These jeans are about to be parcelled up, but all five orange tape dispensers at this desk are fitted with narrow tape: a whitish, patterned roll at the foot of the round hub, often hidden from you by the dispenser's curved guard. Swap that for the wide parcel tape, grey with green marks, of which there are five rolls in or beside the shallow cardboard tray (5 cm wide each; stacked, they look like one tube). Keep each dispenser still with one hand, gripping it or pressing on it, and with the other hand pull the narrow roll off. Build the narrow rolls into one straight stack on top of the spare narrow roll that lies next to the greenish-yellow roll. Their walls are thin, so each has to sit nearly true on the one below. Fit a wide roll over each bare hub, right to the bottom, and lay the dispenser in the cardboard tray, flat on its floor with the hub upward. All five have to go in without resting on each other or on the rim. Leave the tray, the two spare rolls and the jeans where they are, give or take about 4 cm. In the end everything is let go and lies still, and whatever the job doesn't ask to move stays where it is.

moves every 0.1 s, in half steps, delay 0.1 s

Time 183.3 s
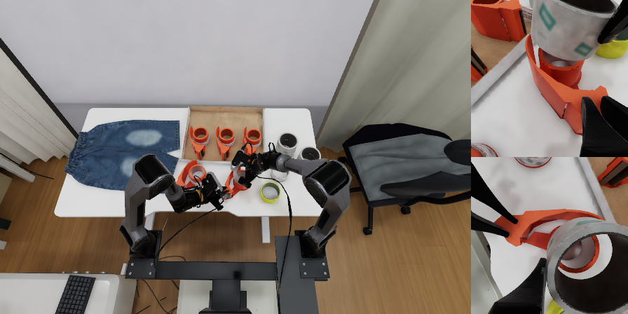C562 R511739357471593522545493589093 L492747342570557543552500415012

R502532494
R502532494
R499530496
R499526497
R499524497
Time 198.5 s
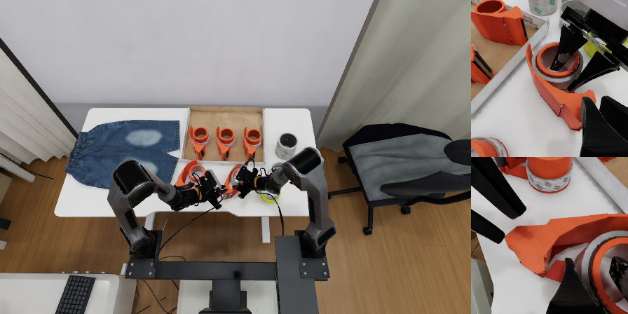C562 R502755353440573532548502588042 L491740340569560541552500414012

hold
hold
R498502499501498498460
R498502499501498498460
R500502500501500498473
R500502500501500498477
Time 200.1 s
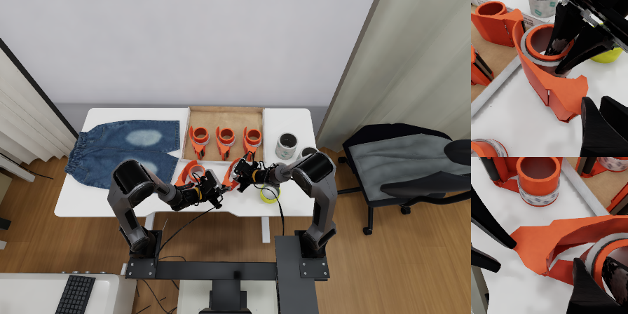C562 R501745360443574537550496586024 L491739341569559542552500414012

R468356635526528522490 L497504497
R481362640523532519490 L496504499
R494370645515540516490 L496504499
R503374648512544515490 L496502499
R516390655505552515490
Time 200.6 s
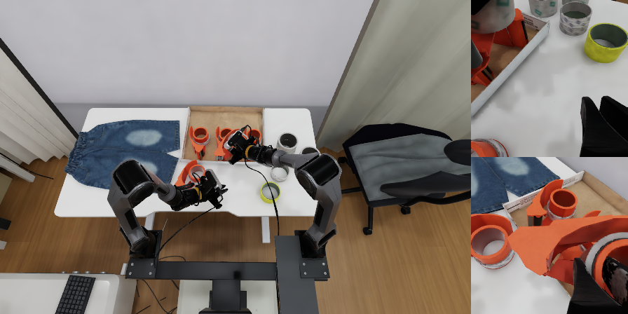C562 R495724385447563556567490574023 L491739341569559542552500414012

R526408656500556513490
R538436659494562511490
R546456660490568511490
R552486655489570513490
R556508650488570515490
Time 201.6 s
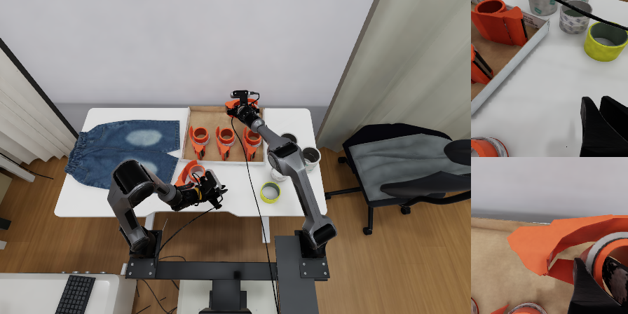C562 R507734439496572569600499506023 L491740341569560541552500414012

R514546531501514504490
R512516519503508503490
R508490518505504504490
R508466520509504505490
R505454521511502504490
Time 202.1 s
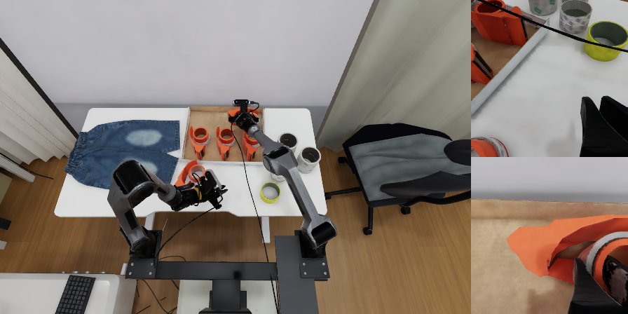C562 R510754441503577563600498497023 L491740340569560541552500414012

R505454521511502504490
R505454521511502504490
R505454521509502503490
R505454521509502503490
R506458519509502503490
R504468512508500503490
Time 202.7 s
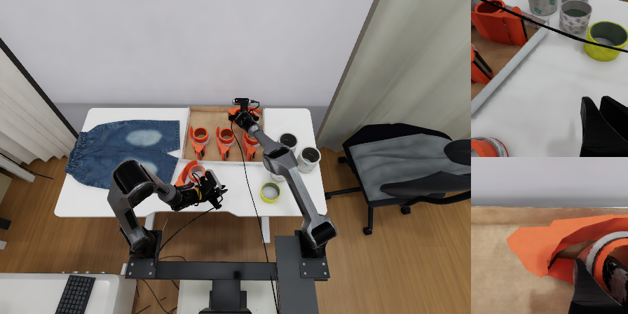C562 R510752442503576565600499497022 L491740340569560541552500414012

R501478509
R498486506
R496496501
hold
hold
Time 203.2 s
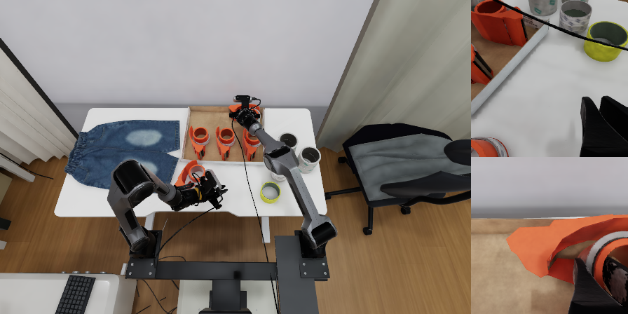C562 R511748444503575567600500496022 L491740340569560541552500414012

hold
hold
hold
hold
hold
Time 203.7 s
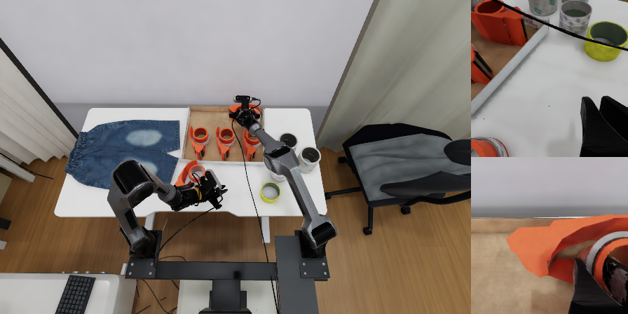C562 R511748444502574567600500497022 L491740340569560541552500414012

hold
R497516501 L491496512501496503500
R497534501 L483490524501492503500
R497544501 L464480546502482505500
R498552499 L447472564504474508500
R500542500 L426460579505468510500
R500526500 L409450590504462512500
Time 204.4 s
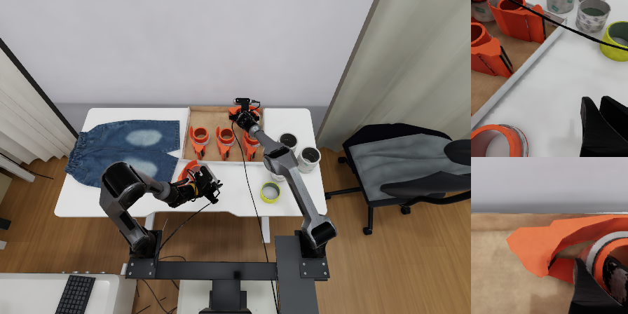C562 R511752444502574567600500497022 L486738345564562546558502418012

R500516500 L403448584503460510500
R501516498 L403450573501462509500
R501516498 L414456554502468507500
R501516498 L427462542500472506500
R499516497497502501520 L449470530501480504500
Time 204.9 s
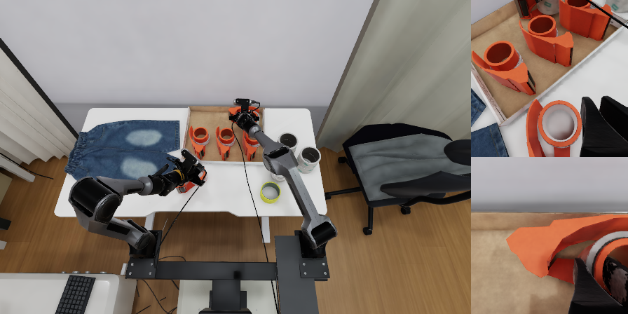C562 R511753444502574568600500497022 L465728361543565562577509437012

R499514497497502501520 L465476521499486502500
R501512496498502499516 L482482515502492501500
R504510495 L493488512
R504490495 L500490511
R505474493 L503490510
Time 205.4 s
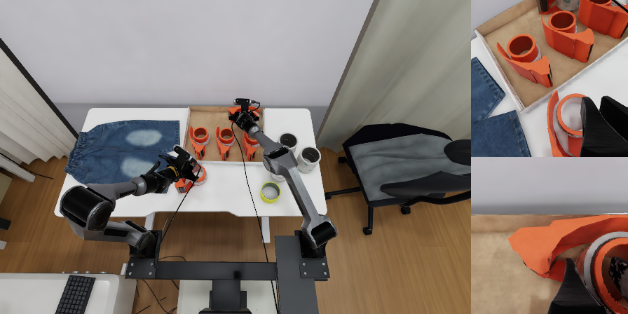C562 R510753445502573568600501496041 L459725363537567565581510443012

R507454492 L503490510
R508438490494502498500 L503490510
R513452460478504496500 L504492508
R518470434465506498500 L502494505
R516486397448506498505 L501496503
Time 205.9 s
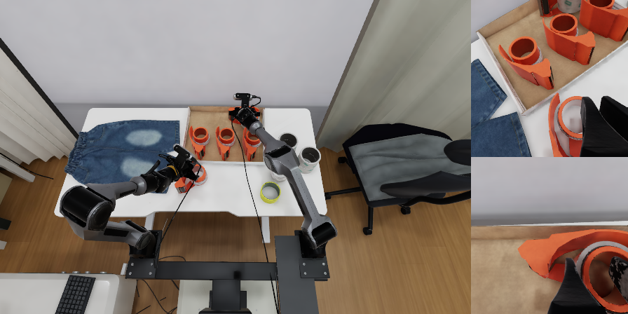C562 R511744443502575566600501495041 L459725364537566565582510443012

R516498369439504499505
R510506367439500499500
R503506375444498501500
R497504403460496500500
R498504425468496499500
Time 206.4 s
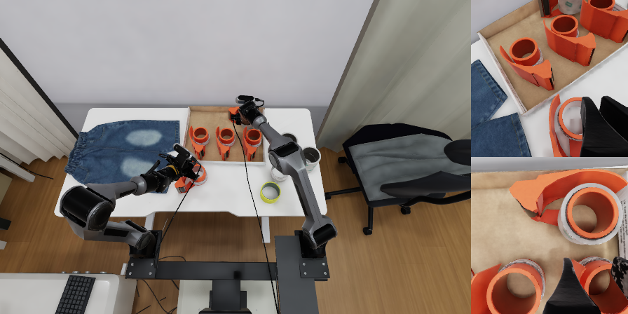C562 R513740424502592539600501493045 L459724364537566566582510444012

R497504450479496499500
R500506466485498499500
R501506475490498498500
R500506477490498498500
R501506479490498498500
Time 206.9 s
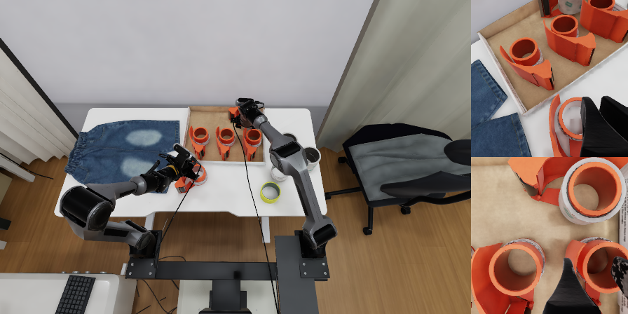C562 R513740419502595532600501493045 L459724364537566566582510444012

R501506479492498499500
R500504483494500498500
R499502491
R499502496
R501500498
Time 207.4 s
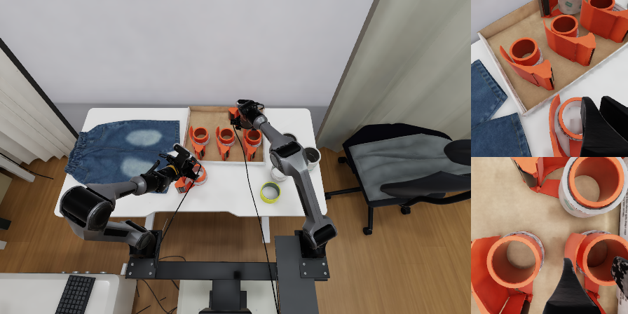C562 R513740416502596529600500494045 L459724364537566566582510444012

hold
hold
R500514500
R498528499
R497542501
R496554505
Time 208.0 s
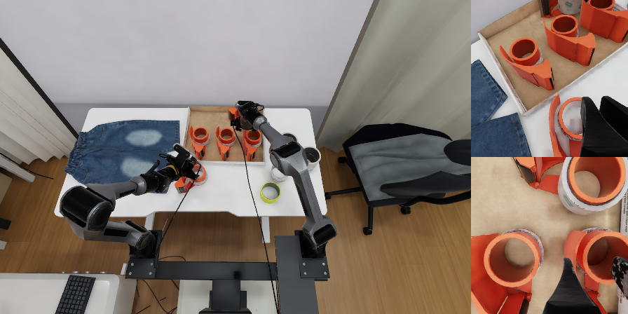C562 R513741415502596528600499494045 L459724364537566566582510444012

R497564508
R498568506
R498558506
R498546506
R497530508
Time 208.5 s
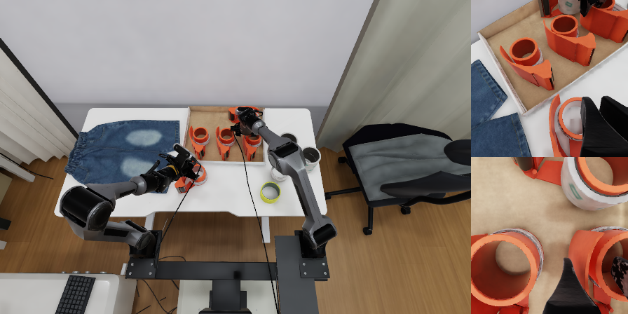C562 R513751415502596527600499493045 L459724364537566566582510444012

R497518508
R498512506
R498510506
R498508506
R498508506
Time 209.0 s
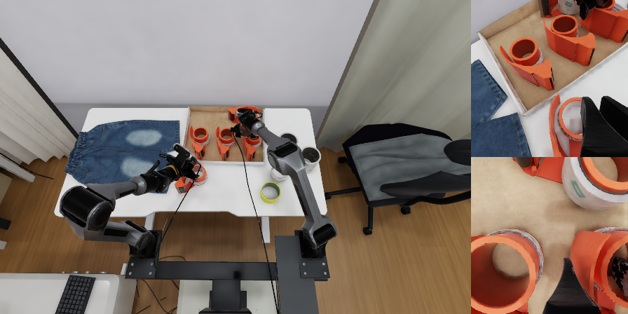C562 R512754415502596528600499493045 L459724364537566566582510444012

R499508504502500501463
R499506502500500500463
R499504502500500500476
R500502500500500500482
R500502500500500500482
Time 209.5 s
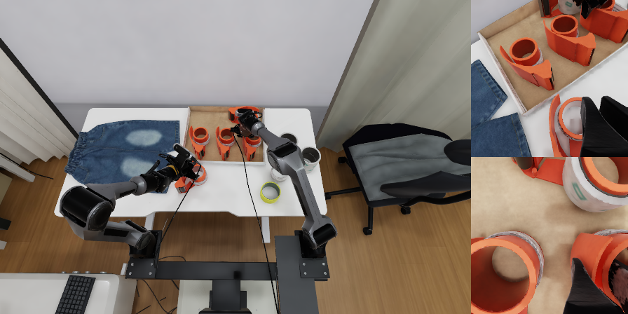C562 R512755416502596529600499494027 L459724364537566566582510444012

R500502500500500500482
R500484500
R500466500
R501440498
R501414498
R501406485500500500490
R499406474499500502490
R496420437498502499490
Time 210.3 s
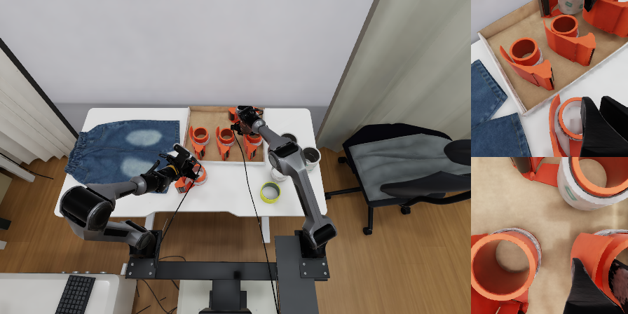C562 R513747414504596527600498493027 L459724364537566566582510444012

R497438399492504497490
R492450365495508496490
R486454352501508498490
R476466351508508503490
R469478352511510506490
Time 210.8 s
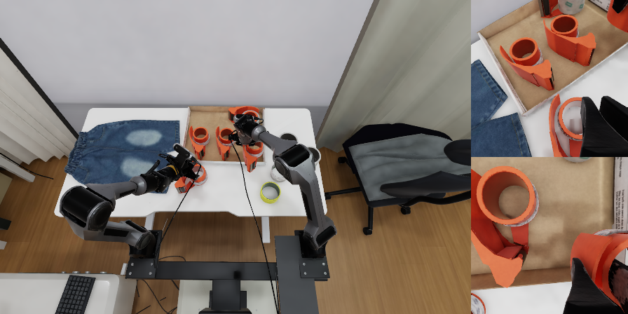C562 R511738390508597523599495490027 L459724364537566566582510444012

R463508367510510508490
R461530379510510508490
R465544410508510507490
R468548435504508506490
R477536464502506505490
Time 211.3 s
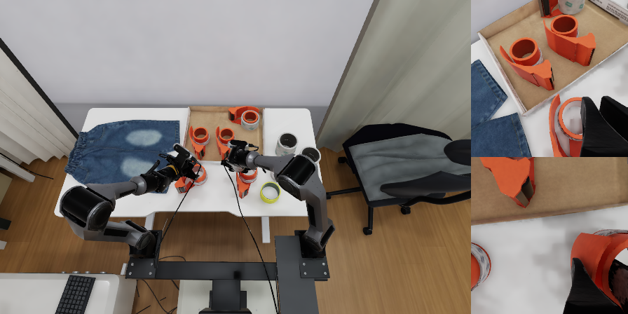C562 R504744364506596527599498483027 L459724364537566566582510444012

R485530477
R495514490
R499502496
R504496501
R504494501
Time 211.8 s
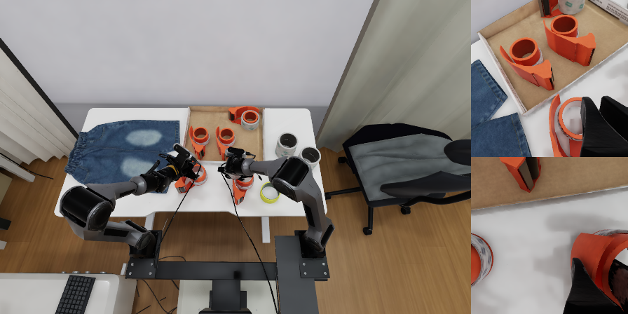C562 R501749360505596527598500481027 L459724364537566566582510444012

R504494499
R504494499
R504496499
R502494501
R502494501
R500494500
R499496502
hold
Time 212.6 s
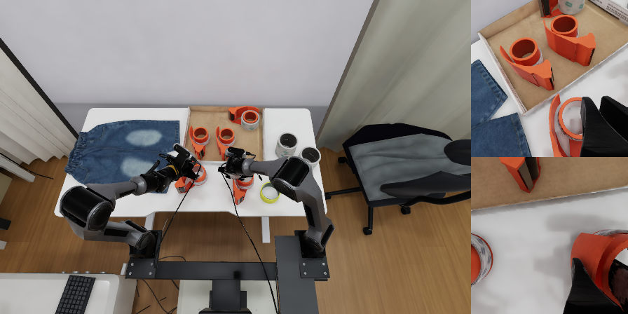C562 R501749360505596528598500482027 L459724364537566566582510444012

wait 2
R500518500
R501534498500496500490
R501546498
R501554498
R500540500
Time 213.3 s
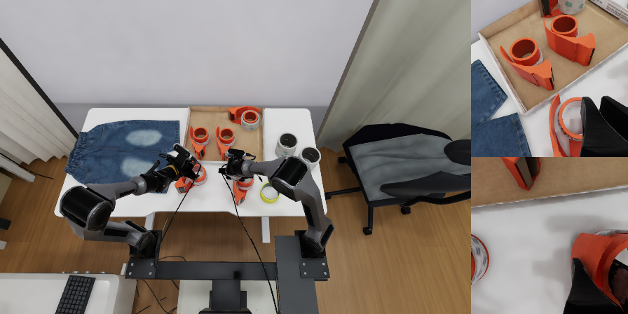C562 R502752360505596528599500483027 L459724364537566566582510444012

R500524500
R500512500
R502510501
R502510501
R502510501
R503508499500500500521
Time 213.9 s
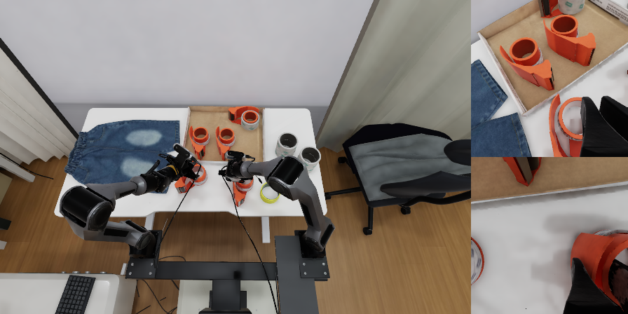C562 R501755360505596528599500484027 L459724364537566566582510444012

R503506499500500500521
R502502501500500500516
R500502500
R501502498
hold
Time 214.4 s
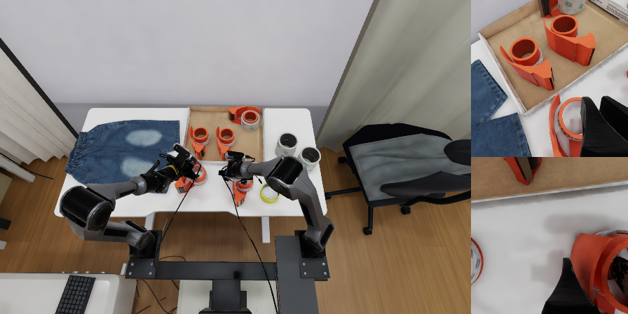C562 R501756360504596528599500484046 L459724364537566566582510444012

hold
R501500498
R501498498
R501480498
R503462499
R503436499
R504416499
R523414506 L516506497501504498500
R540418513498500499500 L534510493501510498500
R577422517497498501500 L568518482501522496500
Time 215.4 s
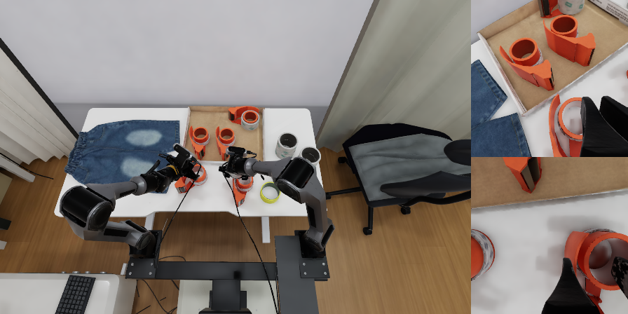C562 R502746360504596528599501484046 L459724364537566566582510444012

R610426519496496501500 L598528472501532496500
R624434509 L622534453501542492500
R623440502498494499500 L635538439501548492500
R602454495 L638542420500550489500
R584462490 L636542409498552489500
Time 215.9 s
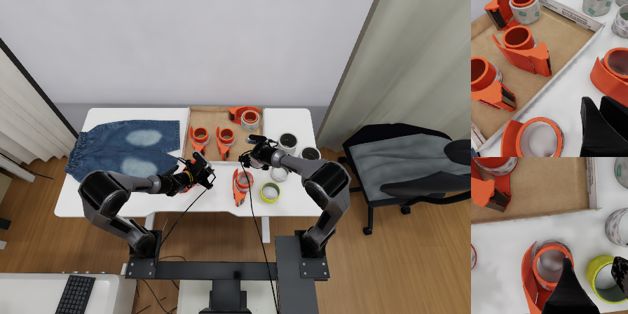C562 R523730364501596528599503486046 L479730356554564554566508425012

R553478490497500501500 L621540402496548488500
R530488488496504505500 L607538399494546487500
R503504486490520511540 L585536408495538490500
R485516484485536518540 L568532418495532492500
R468526482478556526535 L543538446496520494500
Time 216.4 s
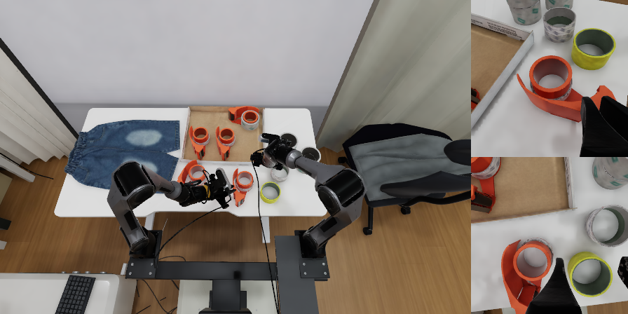C562 R531727362499597525598505482070 L501738338572561534541503409012

R457534484472570530516 L525546467498512495500
R449534488469578533505 L513544481497506497500
R444532490469580533500 L507538486
R443530492467582531500 L502530488
R442528496466582530500 L499524491
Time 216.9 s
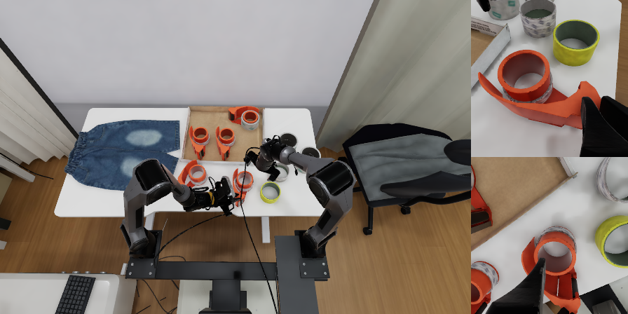C562 R524735358489599508577513437095 L505746333575561528535499406012

R442526500467580526500 L499516491
R444522501468578524500 L495516492
R452518504473566520500 L493516491
R457514506477556517500 L493516491
R469506510484542513500 L493516491
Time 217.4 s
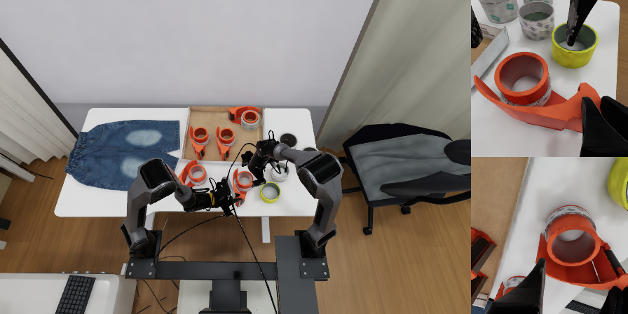C562 R514741356476597495534503406095 L506747333576558528535500406012

R475502510490530509500 L493516491
R484498509495518507500 L493514491
R488496509499510504500 L492514493
R492494510499506504500 L492514493
R493494508 L492512493
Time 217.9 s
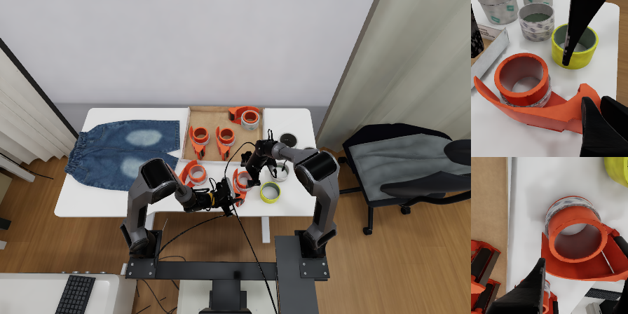C562 R511743356472596493519499402095 L506747333577558528535500406012

R493496508 L492512493
R493496508 L494510493
R495496507 L495508496
R499496504 L495508496
L497508497
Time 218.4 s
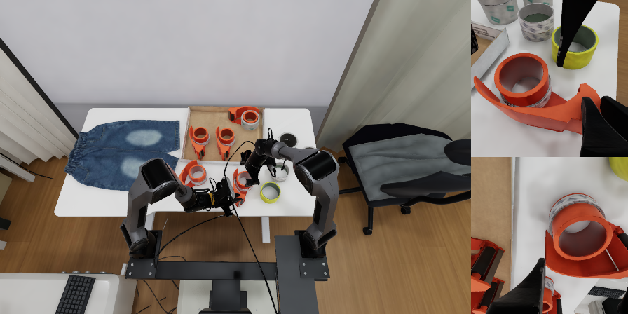C562 R511742357471595494518499402095 L506747333577557528535500406012

L497508497
L497506497
L497504497
L497504497
L497504497
L499504497
L499504497
L499504497
L499504497
L499504497
L499504497
L499504497
R498514499 L497504497
R497530501500498500500 L499504497
R497548501 L499504497
R499558502 L499504497
R499562502 L499504497
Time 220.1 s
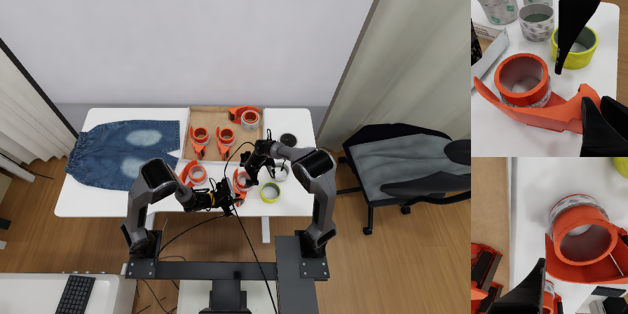C562 R510746358470595493517498401095 L506747333577557528535500406012

R503560499 L499504497
R503548497 L499504497
R503540497 L499504497
R505536498 L499504497
R505532498 L499504497
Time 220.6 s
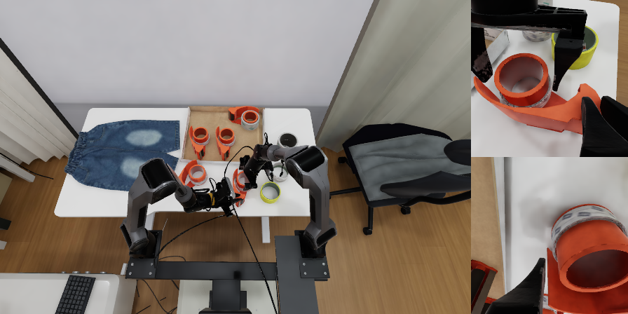C562 R509755358470595493517498401095 L506747333577557528535500406012

R506530496 L499504497
R506522496 L499504497
R506522496 L499504497
R506524496 L499504497
R506526496 L497504497
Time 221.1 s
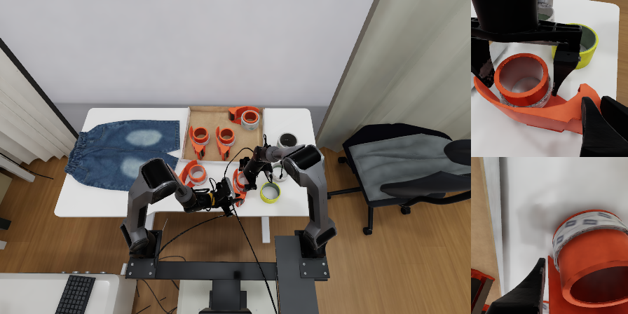C562 R509759358470595493517498401095 L506747333577557528535500406012

R506522496 L499504497
R508516496 L499504497
R506512496 L499504497
R508510496 L499504497
R506510496 L499504497
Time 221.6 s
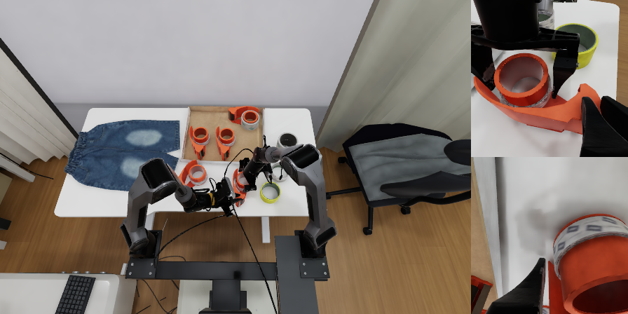C562 R509761358470595493517498402095 L506747333577557528535500406012

R507510494 L499504497
R506508496 L499504497
R503504497 L499504497
L499504497
L499504497
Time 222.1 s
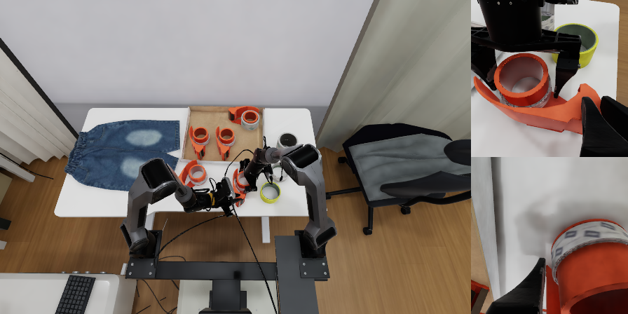C562 R510762358470595493518499402095 L506747333577557528535500406012

L499504497
L499504497
L499504497
L499504497
R500500500502498501467 L499504497
R500500500500498500467 L499504497
R500500500500500500478 L499504497
R500500500500500500478 L499504497
R500500500500500500478 L499504497
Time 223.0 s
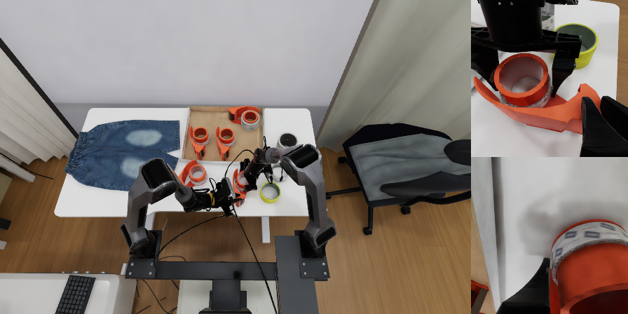C562 R510762358470595493518499402086 L506747333577557528535500406012

R501482498 L499504497
R501466498 L499504497
R501444498 L499504497
R500428500 L499504497
R500422500 L498504499
R500420500 L499504497
R498420499 L497504497
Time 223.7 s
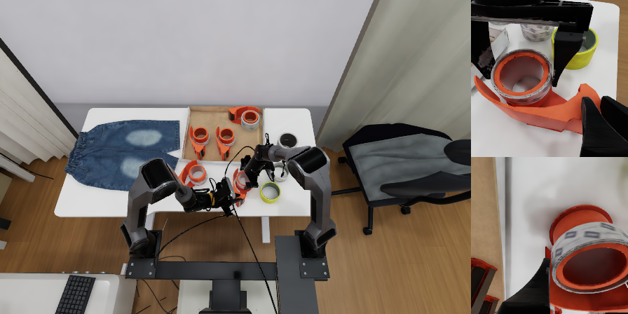C562 R511753357470595494518499402086 L506747333577557528535500406012

R497420501 L498504499
R511434510500508500490 L498504499
R527448519500516500490 L498504499
R560470533500532500490 L499504497
R585484546500544500490 L499504497
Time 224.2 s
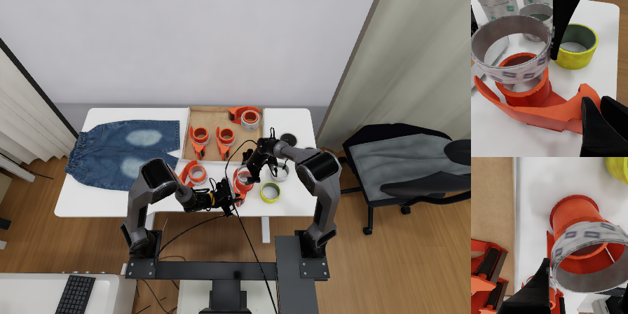C562 R513741359470595495513499401086 L506747333577557528535500406012

R619500548500560500490 L496504499
R638510548500570500490 L498504499
R634510541502570501490 L499504497
R621506531504564501490 L499504497
R590510522504550501490 L498504499
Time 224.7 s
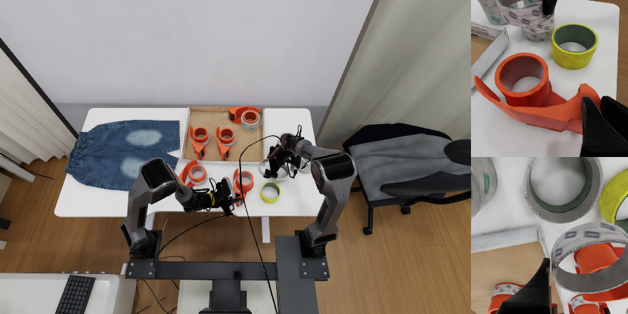C562 R538742367472596506472498404086 L506747333577557528535500406012

R567518516504536501490 L498504499
R540518513504522501490 L499504497
R524518511501514503490 L498504499
R514516507501508503490 L498502499
R511514506 L499504497
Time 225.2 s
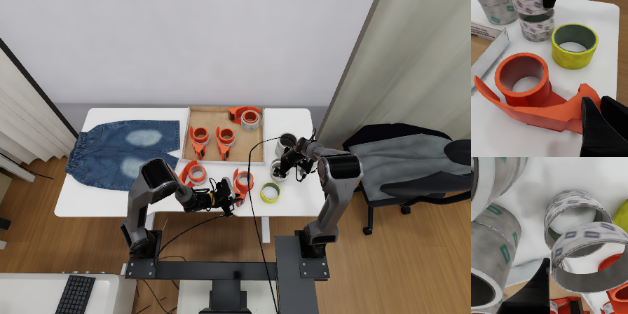C562 R549746369473595513453499412086 L506747333577557528535500406012

R507508505 L498504499
R505504504 L498504499
R503500503 L499504497
L498504499
L499502497
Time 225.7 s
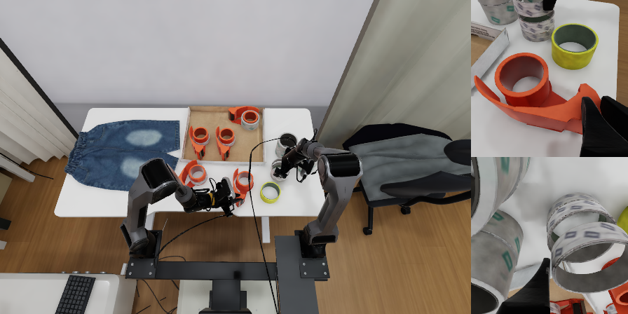C562 R550747370473595514452499412086 L506747333577557528535500406012

L498502499
L498504499
L498504499
L499504497
L498504499
L498504499
L499502497
L499502497
R502506501 L498504499
R504512501 L497504497
R506512502 L498504499
R506512502 L498504499
R506514500 L498504499
R504514499 L497504497
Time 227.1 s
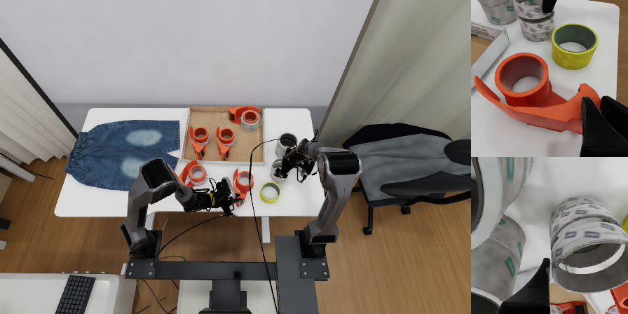C562 R551749370473595514451499413086 L506747333577557528535500406012

R503512499 L499504497
R501508498 L499504497
R499504496
R499504496 L499504497
R499502496 L498502499
